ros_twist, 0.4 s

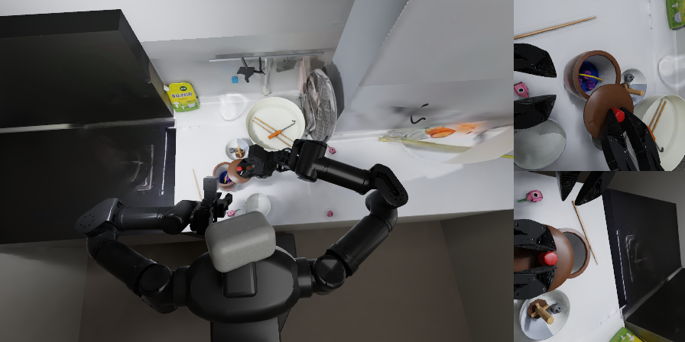R 407 8 180, 15 72 -68, 98 -21 -1, 21. L 308 77 164, 51 -16 -85, -20 -98 7, 25. Camera 77 -49 1219, 29 -1 -96, -7 -100 -1

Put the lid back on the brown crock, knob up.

right_twist: {linear: {x: -0.009, y: 0.149, z: -0.019}, angular: {x: 0.01, y: 0.00, z: 0.48}}
right_gripper: {position: 0.000}
left_twist: {linear: {x: -0.096, y: 0.181, z: -0.151}, angular: {x: 0.09, y: 0.20, z: 0.69}}
left_gripper: {position: 0.024}
